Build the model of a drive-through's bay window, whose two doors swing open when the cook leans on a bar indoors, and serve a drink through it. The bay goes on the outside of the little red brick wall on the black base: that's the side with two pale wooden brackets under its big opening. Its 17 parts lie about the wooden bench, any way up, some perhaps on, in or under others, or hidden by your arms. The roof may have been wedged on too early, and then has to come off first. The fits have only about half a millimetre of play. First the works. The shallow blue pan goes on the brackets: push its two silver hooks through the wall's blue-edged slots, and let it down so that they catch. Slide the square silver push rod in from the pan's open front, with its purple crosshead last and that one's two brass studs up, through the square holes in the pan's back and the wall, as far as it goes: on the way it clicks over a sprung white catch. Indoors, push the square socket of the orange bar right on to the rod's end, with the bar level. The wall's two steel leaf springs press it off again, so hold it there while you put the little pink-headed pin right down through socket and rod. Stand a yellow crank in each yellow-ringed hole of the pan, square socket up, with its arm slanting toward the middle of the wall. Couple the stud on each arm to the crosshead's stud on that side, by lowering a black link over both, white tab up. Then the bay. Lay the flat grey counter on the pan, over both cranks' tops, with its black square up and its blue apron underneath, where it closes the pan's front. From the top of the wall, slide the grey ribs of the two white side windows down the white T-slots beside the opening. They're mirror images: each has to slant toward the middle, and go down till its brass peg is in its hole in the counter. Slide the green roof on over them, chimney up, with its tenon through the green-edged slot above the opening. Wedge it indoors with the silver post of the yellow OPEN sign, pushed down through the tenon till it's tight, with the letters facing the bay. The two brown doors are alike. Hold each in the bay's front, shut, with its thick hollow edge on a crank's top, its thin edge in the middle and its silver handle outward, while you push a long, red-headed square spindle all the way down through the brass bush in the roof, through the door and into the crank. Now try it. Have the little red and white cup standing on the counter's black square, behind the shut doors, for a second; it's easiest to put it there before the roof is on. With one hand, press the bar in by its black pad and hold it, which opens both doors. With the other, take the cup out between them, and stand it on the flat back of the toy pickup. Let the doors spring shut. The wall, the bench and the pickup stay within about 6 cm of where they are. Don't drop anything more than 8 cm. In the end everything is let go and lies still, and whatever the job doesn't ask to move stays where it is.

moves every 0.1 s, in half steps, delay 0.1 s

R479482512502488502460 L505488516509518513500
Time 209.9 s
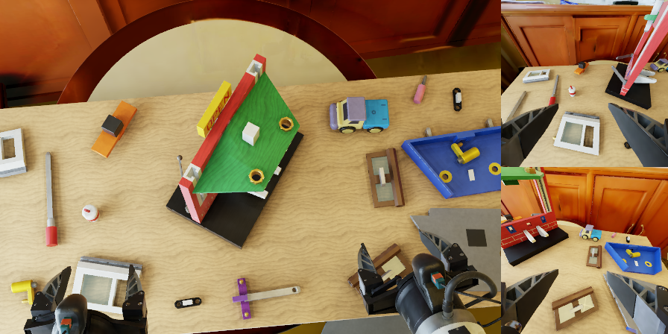C573 R549727293480561576596499527080e580639185 L448723283500558581600499500080e446639168

R458464525504478502460 L512478531516534527500
R436440543506466502469 L516470545523548538500
R422428550506458504488 L520466554527556542500
R419418558510456505500 L520464556528560546500
